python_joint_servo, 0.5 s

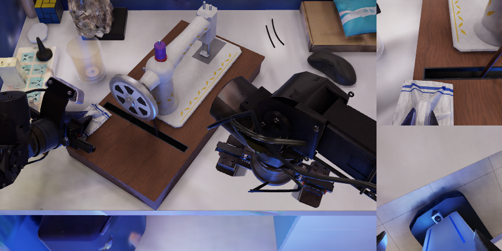R joints 33 89 86 -81 14 69, 262 -172 173, 18 -14 -97, -58 -82 1, 79. L joints -8 114 72 10 26 20, 513 124 79, 63 -59 -50, -69 -72 -2, 13. Camera 0 0 745, 56 -10 -82, -18 -98 -1
right.servo_j([0.572, 1.549, 1.500, -1.413, 0.251, 1.204])
right.gripper.move(0.079)
left.servo_j([-0.146, 1.991, 1.259, 0.179, 0.449, 0.355])
left.gripper.move(0.013)

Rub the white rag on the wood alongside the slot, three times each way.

left.servo_j([-0.316, 1.883, 1.073, 0.218, 0.291, 0.256])
left.gripper.move(0.000)
